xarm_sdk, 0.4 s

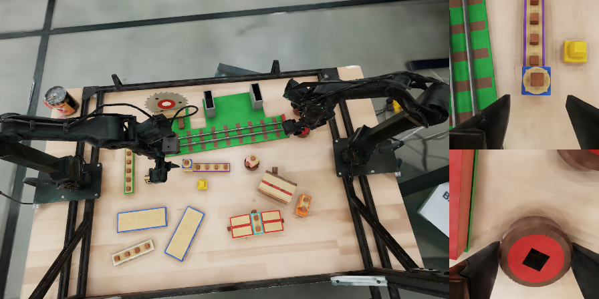R 125 -319 16, 0 0 -100, 29 -96 0, 52. L 23 126 105, -5 -48 -87, -100 9 0, 44. Camera -261 -15 890, 36 -2 -93, -9 -100 -2
right.set_servo_cartesian([124.6, -319.5, 16.4, 179.9, 0.2, 16.6])
right.set_gripper_position(550)
left.set_servo_cartesian([23.2, 126.2, 105.4, 179.8, -29.1, -95.2])
left.set_gripper_position(471)

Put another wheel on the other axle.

right.set_servo_cartesian([98.6, -271.7, 65.0, 179.9, 0.1, 28.5])
right.set_gripper_position(117)
left.set_servo_cartesian([23.2, 126.3, 105.7, 179.8, -29.1, -95.1])
left.set_gripper_position(485)
